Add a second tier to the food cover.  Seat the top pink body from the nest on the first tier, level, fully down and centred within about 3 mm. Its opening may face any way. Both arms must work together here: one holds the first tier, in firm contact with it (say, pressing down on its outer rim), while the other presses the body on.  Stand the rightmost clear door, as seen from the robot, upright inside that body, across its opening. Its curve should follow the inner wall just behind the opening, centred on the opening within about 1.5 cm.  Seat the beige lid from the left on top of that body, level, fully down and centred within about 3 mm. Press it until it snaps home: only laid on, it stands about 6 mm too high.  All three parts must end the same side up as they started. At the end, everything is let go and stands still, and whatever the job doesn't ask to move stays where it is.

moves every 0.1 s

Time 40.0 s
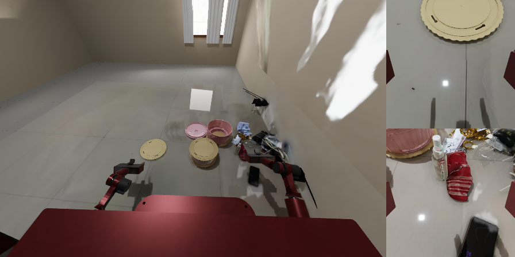C543 R608691386502567575600499498092e610655253 L396705375500569572600503498092e390657242 E500543

B519495500
B519495500
B519494500
B519494500
B519495500
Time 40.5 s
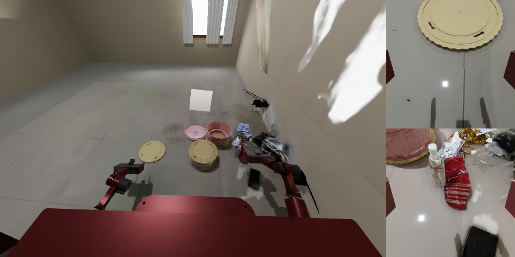C544 R606695388502567575600499498092e608659255 L393710376499569572600503498092e388661243 E500543

B519495500
B519495500
B518495500
B518495500
B518495500
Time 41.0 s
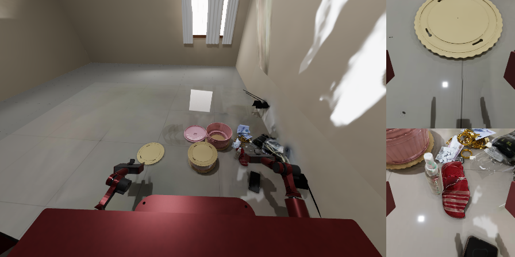C543 R609693386502567575600499498092e611656254 L396707374499569572600503498092e390659242 E500543

B519495500
B519495500
B519495500
B519495500
B519495500
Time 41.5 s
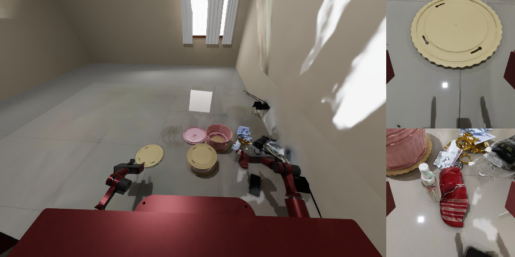C543 R608690389502567575600499498092e609653256 L395704378500569572600503498092e389656246 E500543

B519495500
B519495500
B519495500
B519495500
B519495500
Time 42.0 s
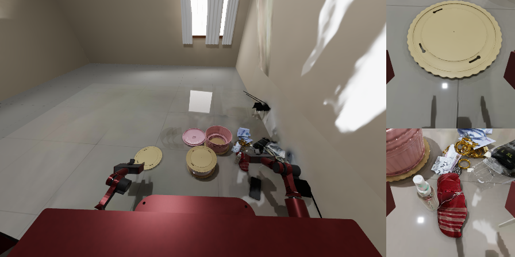C543 R609692385502567575600499498092e610656252 L396707375500569572600503497092e389658242 E500543

B519495500
B519495500
B519495500
B519494500
B518494500
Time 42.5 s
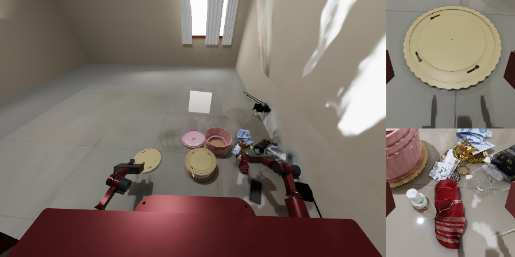C543 R608688382502567575600499498092e609652250 L395702372500569572600503498092e389654239 E500543

B518494500
B519495500
B519495500
B519495500
B519495500
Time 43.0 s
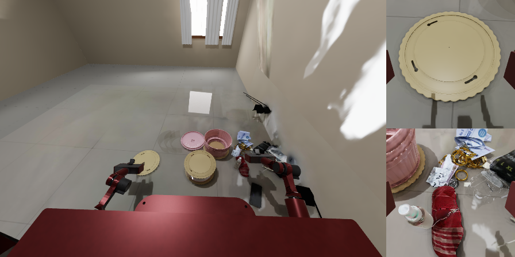C543 R609691388502567575600499498092e610654256 L396705377500569572600503498092e390657245 E500543

B519495500
B519495500
B519495500
B519495500
B519495500
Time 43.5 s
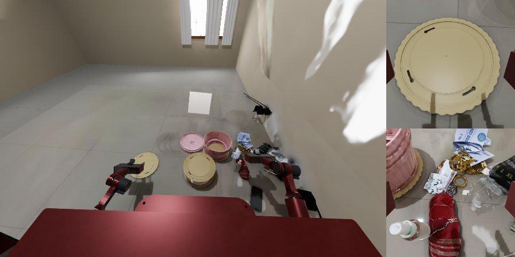C544 R608696383501567575600499499092e610659251 L395710371499569572600503499092e390662239 E500543

B519495500
B519495500
B519495500
B518495500
B518495500
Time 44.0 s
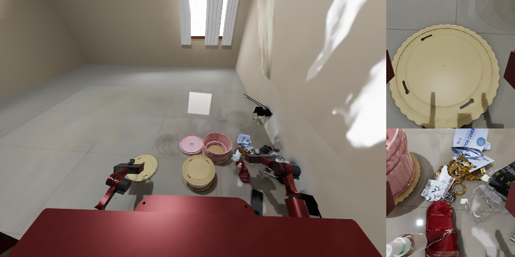C544 R610694382501567575600499499092e612658249 L397708369499569572600503499092e392660237 E500543

B518495500
B519495500
B519495500
B519495500
B519495500
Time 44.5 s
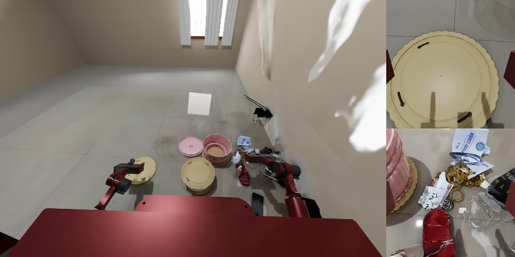C543 R613690382502567575600499498092e614654250 L400704371499569572600503498092e394656238 E500543

B519495500
B519495500
B519495500
B519495500
B519495500
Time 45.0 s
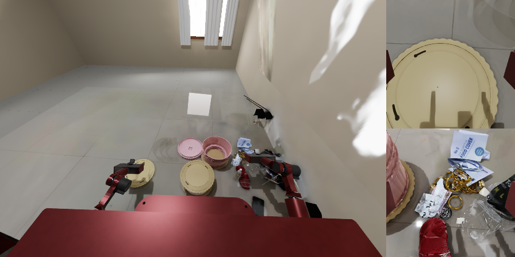C543 R606692387501567575600499499092e608656254 L393706375499569572600503498092e388658243 E500543

B519495500
B519495500
B519495500
B519495500
B514496500
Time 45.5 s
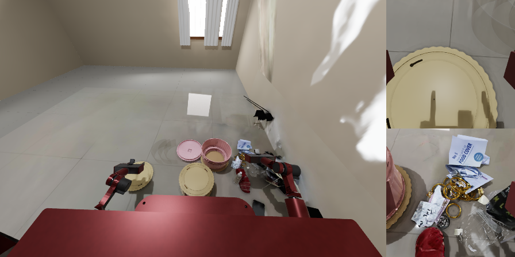C543 R607692386502567575600499499092e608656253 L394706374499569572600503498092e388658241 E500543

B509497500
B505498500
hold
hold
hold
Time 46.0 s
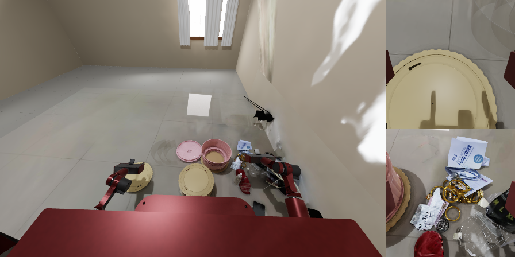C543 R608693384502567575600499498092e608656252 L395707374500569572600503497092e387658241 E500543

R493500500496503502500 L512499495502507498492
R486499500492506504500 L525497490504514497492
R478496501489510507489 L539497483505522495482
R471496500485512509489 L549496479506528493484
R469495501484512509488 L551496477507530493480
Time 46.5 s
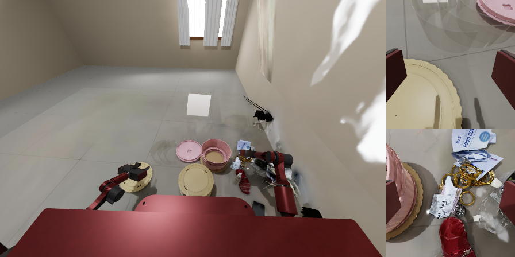C543 R599692384505581559598509480079e596653265 L414704367534560572592495461065e366652240 E500543

R469494501484513509490 L552495477507530494483
R469494501484513509489 L549495477507529494480
R469494501485512509491 L549495479507529493483
R469494500485512509489 L548495479507530493479
R470494501484513509491 L546493480508529494483
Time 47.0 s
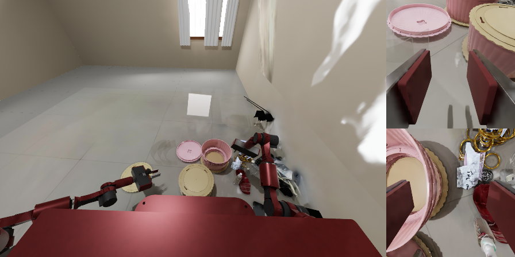C543 R583690384500595531586516452060e583642285 L443702352577544547555493417028e338633268 E500543

R470494501484513509489 L550492478508530494481
R469494501485512509491 L550491482508530494484
R475495501488509507493 L547495478508528495486e530512525
R482495501490507505494 L538497480507523496489e529512520
R491497500495504503500 L518498492503511498500
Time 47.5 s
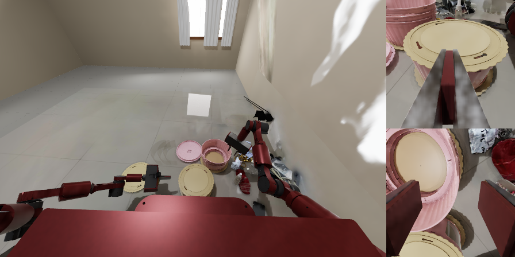C543 R570688385490599510573514434047e579628300 L463699343594532514515500401000e347630287 E500543

R498498501 L505499500
hold
hold
hold
R500510498500500500492 L504505499
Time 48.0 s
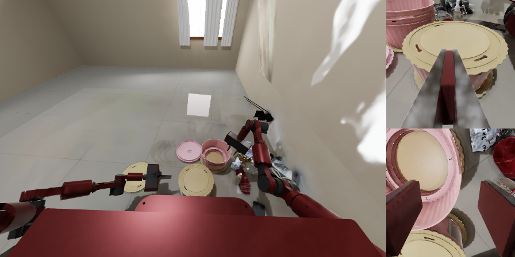C543 R570687385490599509573514433046e578628301 L463699344594532513514500401000e348630288 E500543

R501520496500500500492 L508510498
R501528495500500500486 L510510499
R500534494500500500487 L510511498e514517489
R500529497 L511511498e516519487
R499522500 L511511498
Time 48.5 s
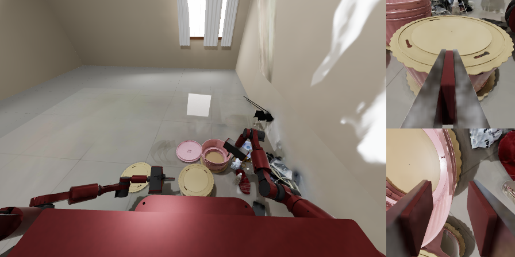C543 R570703383490599510573514433028e580632297 L469705342594532513514500401000e355637285 E500543

R499518501 L511511498
R498516501 L510511498
R499509500 L506506499e510510492
L502501500e505507493
hold
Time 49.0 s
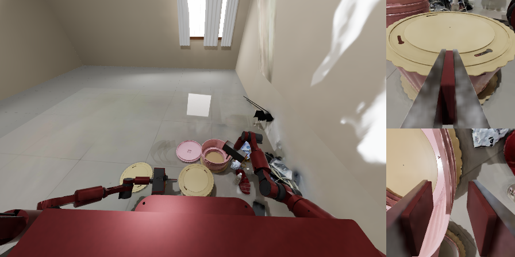C543 R569708383490599509574514434028e580631297 L472708342594532513514500401000e360641283 E500543

hold
hold
R500500500500500500473
R500500500500500500473
hold
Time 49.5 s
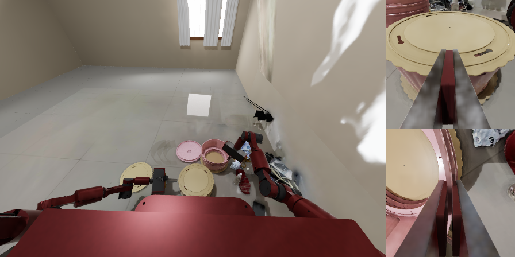C543 R569708383490599509573514433003e580631297 L472708342594532513514500401000e360641283 E500543

hold
hold
hold
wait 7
R500488500
R500475500
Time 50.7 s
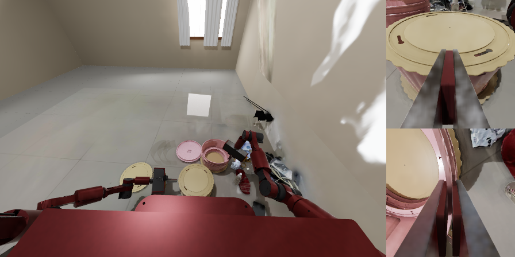C543 R570705382489599509573514433003e580631298 L472708342594532513514500401000e360641283 E500543

R499460500
R499448500
R496452495500499500498
R492459489
R481477475500495500498
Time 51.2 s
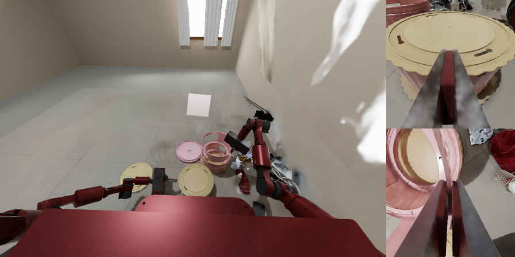C543 R567681380490599509575514435003e575630297 L472708342594532513514500401000e360641283 E500543

R471494461500491500498
R468501454500491500498
R467502453500491500498
R467502454500491500498
R467502454500491500498
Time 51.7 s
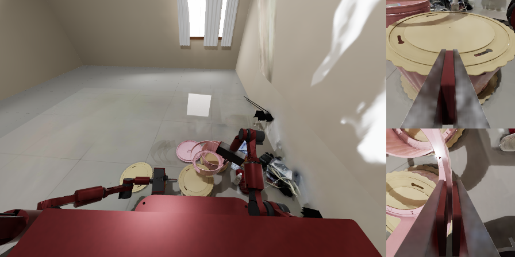C543 R549681356489599507585514449003e564640280 L472708342594532513514500401000e360641283 E500543

R467502454500491500498
R467502454500492501498
R472505460499493501498
R477509466499493500498
R487516481500496500498
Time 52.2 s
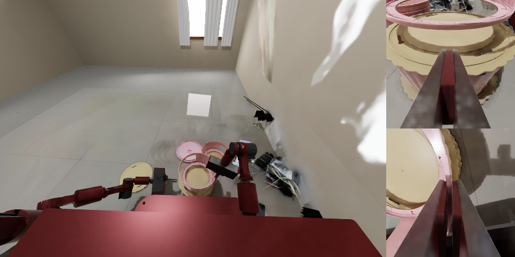C543 R534684336487599505592514462003e557645264 L472708342594532513514500401000e360641283 E500543

R495523493
R499514498
R500503500
hold
hold
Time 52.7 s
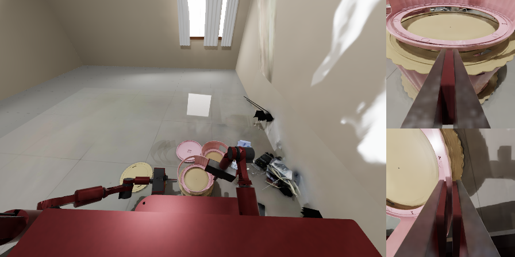C543 R533688335487599506592515463003e557646260 L472708342594532513514500401000e360641283 E500543

R499501500 L502502500
R499502500 L504503501
R500502499 L505502501
R500502500 L505502500e509509491
R500502500 L504502501e510510490
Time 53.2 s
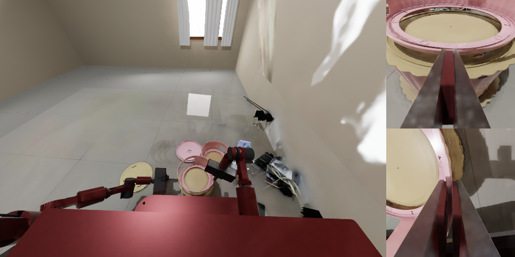C543 R533689335487599506592515463003e557646260 L474710342594532513514500401000e363643282 E500543

L503502500
R500502500 L503501500
R500503500 L503502500
R500502500 L502502500
R500502500 L502502500e507506494
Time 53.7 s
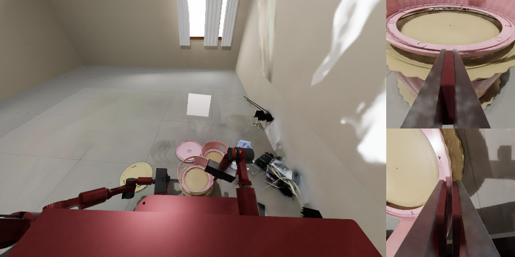C543 R533690335487599506592515463003e557646260 L476710342594532513514500401000e365644281 E500543

L502502501e508506493
R499501500 L502502500
R499502500 L502501500
L502501500
R500502500 L501502500
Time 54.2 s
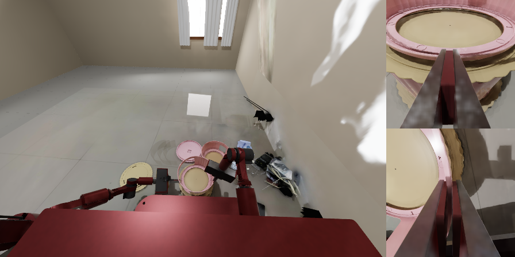C543 R533690335487599506592514463003e557646260 L477711342594532513514500401000e367646279 E500543

R500502500 L500503500
R500502500 L500502500
R500502500 L501502500
R500502500 L500503500e506504496
R500502500 L500502500e505504495
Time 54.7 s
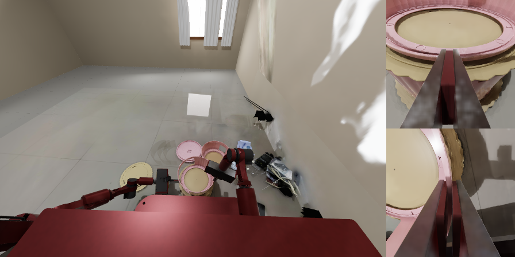C543 R533691335487599506592514463003e557646259 L477712342594531513514500401000e369647278 E500543

hold
hold
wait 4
R499501500
R499502500
R500502500
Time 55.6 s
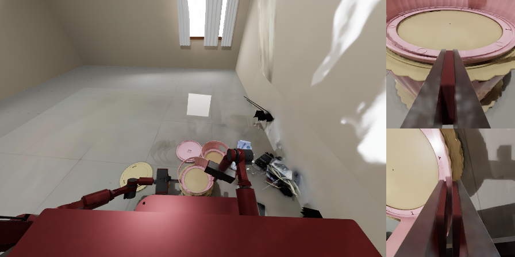C543 R533692335487599506592514463003e557646259 L477712342594531513514500401000e369647278 E500543

R500502500
R500503500
R500503500
hold
hold
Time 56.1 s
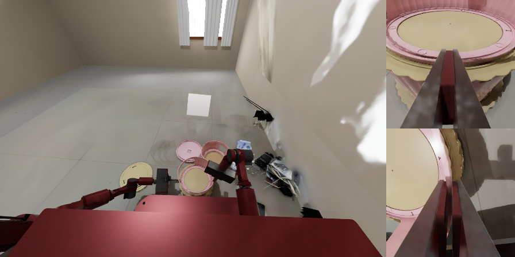C543 R533693336487599506591515462003e557647259 L477712342594531513514500401000e369647278 E500543

hold
hold
hold
R500501500500500500520
R500501500500500500520
R500501500500500500505
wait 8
R501489502 L496496499
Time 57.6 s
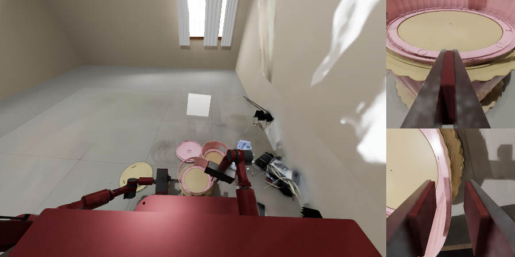C543 R533693335487599505592514462023e558646260 L476712342594531513514500401000e368647278 E500543

R502477505500499500500 L491491499
R506475515501484501500 L480488496
R511477523501470502500 L471485494
R511477524503469503500 L468484497
R509478521505469504500 L468484500
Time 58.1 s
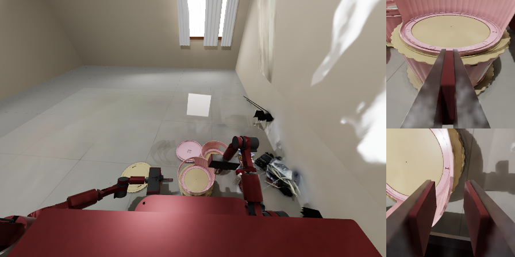C543 R537680344481598502598519504023e565644273 L464705341594532513514500401000e356643274 E500543

R504480514510472508513 L473486511495488502514
R499482508514474513513 L477489521490475504513
R497483504515475514513 L481490526489471504518
R496483503515476514510 L482492531489471505514
R495483502515475515512 L484492532489471505517
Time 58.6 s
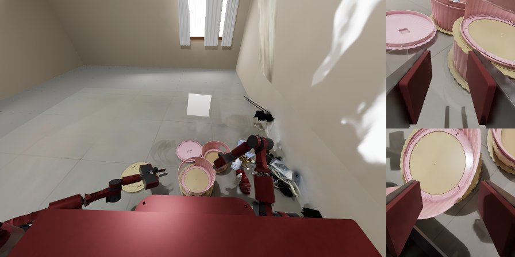C543 R535670347455588512576530558050e577647274 L453699356576545548559486420034e346638269 E500543

R496483502515475515510 L484491532489470505514
R496483502515475514513 L484490532489471505517
R495483502514475514511 L484489533488471504514
R495483501514475514512 L485488533488470504517e527510521
R496483501515475514510 L486488533489471505514e542522513
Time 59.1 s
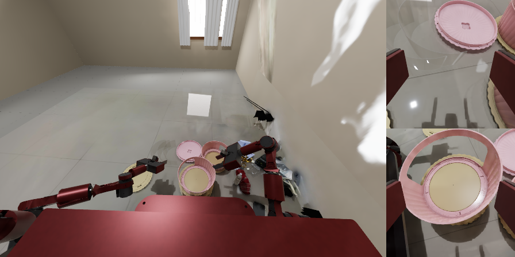C543 R532661347428569507529521593075e587648275 L444694374535564569593482469069e352636282 E500543

R496483502515475515512 L487490531488470503517
R496482502514475515511 L487489532488470503514
R497485502511480511508 L491490526491477503510e556516516
R498489501509485508506 L494491520494483502508e552515507
R499494500505492504500 L499497508496490500500
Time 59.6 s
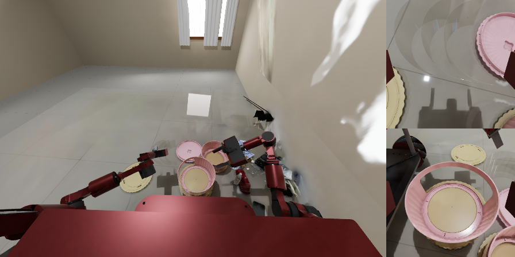C543 R531653348416553492490501600092e592645283 L438690387500576565598488514092e377644289 E500543

L501498503
hold
hold
hold
L500506509500500500490
L497512517500500500490
